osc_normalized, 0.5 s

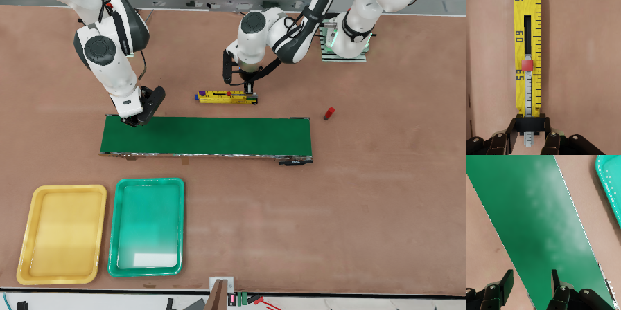R 440 -283 163, 0 0 -100, 90 -43 0, 50. L 269 82 71, -1 1 -100, -100 -1 1, 36. Camera 865 19 1036, -32 1 -95, -1 100 1

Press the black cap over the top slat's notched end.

[0.000, 0.000, 0.000, 0.000, 0.000, 0.000, -0.11, 0.000, 0.001, -0.003, 0.000, 0.000, 0.000, 1.00]
